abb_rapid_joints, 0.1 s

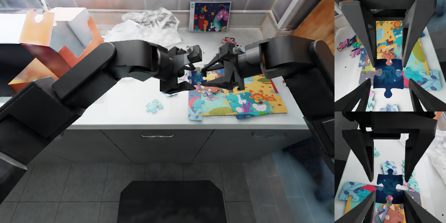R joints -32 32 25 -100 -47 63 54, 514 -88 111, 22 77 -60, 94 0 34, 41. L joints 43 -23 -51 100 38 -39 -46, 515 -48 104, 20 -79 -58, -94 1 -34, 57. Torso joints 80. Base. Camera 219 25 430, 50 0 -87, -1 -100 0
T_ROB_R: MoveAbsJ [-31.7,31.7,25.1,-100.1,-46.5,62.6,54.0], vmax, fine, tool0;
T_ROB_R: g_MoveTo 41.1;
T_ROB_L: MoveAbsJ [42.9,-23.2,-50.9,99.7,37.6,-39.5,-46.2], vmax, fine, tool0;
T_ROB_L: g_MoveTo 57.5;
Set_torso [80.0];
Set_base [0.0,0.0,0.0];

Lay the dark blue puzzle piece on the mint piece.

T_ROB_R: g_MoveTo 36.7;
T_ROB_L: MoveAbsJ [42.9,-23.2,-50.9,99.7,37.4,-39.2,-46.3], vmax, fine, tool0;
T_ROB_L: g_MoveTo 48.6;
